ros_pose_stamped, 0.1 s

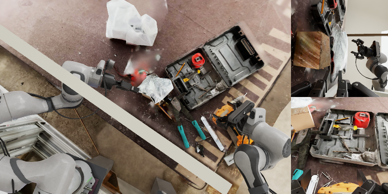R 550 -283 114, 31 60 -74, 88 -48 -2, 88. L 487 127 122, 12 -97 -23, 0 -23 97, 19. Camera 292 2 1257, 16 6 -99, 36 -93 0
right_pose: {position: {x: 0.5502, y: -0.2827, z: 0.1136}, orientation: {x: -0.804, y: -0.473, z: -0.306, w: 0.191}}
right_gripper: {position: 0.0879}
left_pose: {position: {x: 0.4869, y: 0.1275, z: 0.1222}, orientation: {x: 0.783, y: 0.038, z: 0.045, w: 0.619}}
left_gripper: {position: 0.0189}

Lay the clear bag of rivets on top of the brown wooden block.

right_pose: {position: {x: 0.5502, y: -0.2828, z: 0.1135}, orientation: {x: -0.804, y: -0.473, z: -0.306, w: 0.191}}
right_gripper: {position: 0.0884}
left_pose: {position: {x: 0.4855, y: 0.1290, z: 0.0988}, orientation: {x: 0.800, y: 0.037, z: 0.042, w: 0.598}}
left_gripper: {position: 0.0005}
